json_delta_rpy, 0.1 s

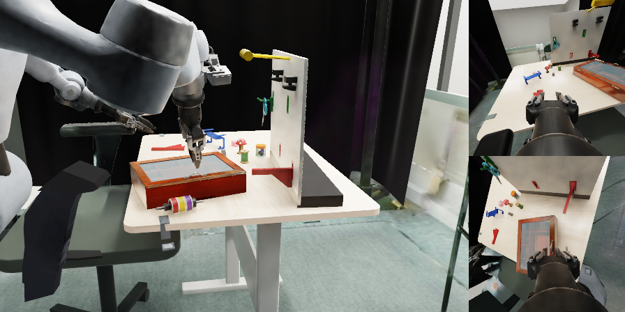R 401 199 101, 8 37 -92, 26 -90 -34, 24. L 281 617 86, 86 -13 -49, -19 -98 -7, 39. Camera 350 -734 406, 15 94 -30, 99 -15 0

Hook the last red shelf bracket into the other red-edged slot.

{"right": {"grip": 0.26}, "left": {"position": {"x": 1.6, "y": 15.2, "z": -14.5}, "rotation": {"roll": -1.9, "pitch": 0.2, "yaw": 1.4}, "grip": 0.42}}
